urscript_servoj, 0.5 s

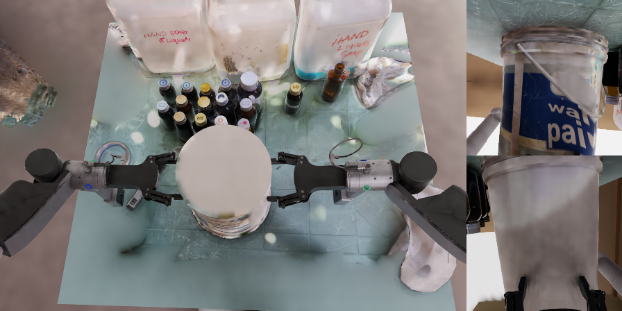R joints 27 56 -52 -99 -130 4 -52, 343 -19 187, 1 99 -15, -100 2 7, 70. L joints -42 71 71 -84 111 20 71, 345 175 188, 1 -99 -15, 100 2 -8, 70. Camera 149 7 853, 35 8 -94, 2 -100 -8
servoj([0.4710, 0.9726, -0.9115, -1.7293, -2.2652, 0.0648, -0.9075]) # right
rq_move(0) # right
servoj([-0.7410, 1.2305, 1.2398, -1.4662, 1.9457, 0.3515, 1.2374]) # left
rq_move(0) # left

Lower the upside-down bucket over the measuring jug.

servoj([0.4780, 0.9594, -0.9459, -1.7101, -2.2642, 0.0988, -0.9034]) # right
rq_move(2) # right
servoj([-0.7309, 1.2047, 1.2480, -1.4528, 1.9540, 0.3747, 1.2445]) # left
rq_move(5) # left
